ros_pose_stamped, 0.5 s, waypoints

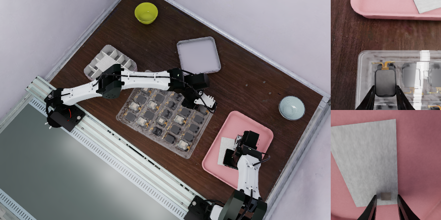R 236 -352 21, 1 0 -100, 32 -95 0, 33. L 360 -102 28, 6 -53 -85, -99 -11 -1, 33. Camera -17 -179 1175, 23 16 -96, 58 -81 0
right_pose: {position: {x: 0.2359, y: -0.3521, z: 0.0211}, orientation: {x: -0.987, y: -0.161, z: -0.006, w: 0.000}}
right_gripper: {position: 0.0330}
left_pose: {position: {x: 0.3596, y: -0.1019, z: 0.0283}, orientation: {x: 0.715, y: -0.642, z: 0.209, w: 0.183}}
left_gripper: {position: 0.0334}

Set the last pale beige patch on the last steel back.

right_pose: {position: {x: 0.2348, y: -0.3505, z: 0.0151}, orientation: {x: -0.986, y: -0.169, z: 0.004, w: -0.003}}
right_gripper: {position: 0.0324}
left_pose: {position: {x: 0.3596, y: -0.1019, z: 0.0263}, orientation: {x: 0.714, y: -0.640, z: 0.216, w: 0.182}}
left_gripper: {position: 0.0261}
